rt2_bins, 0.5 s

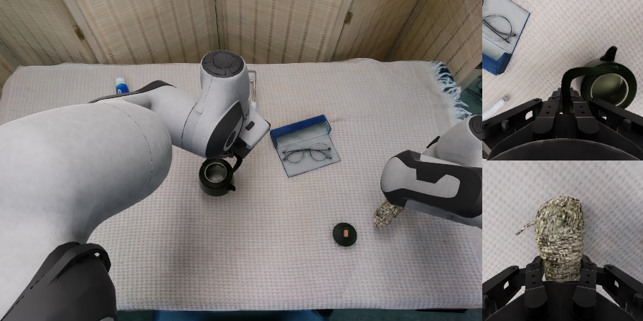R 466 -404 59, -1 0 -100, -71 -71 1, 44. L 553 31 104, 0 0 -100, -80 60 0, 10. Camera 191 -23 852, 41 4 -91, 5 -100 -2

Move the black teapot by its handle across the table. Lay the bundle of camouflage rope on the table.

0 128 127 115 128 128 128 244 131 121 119 128 128 128 255
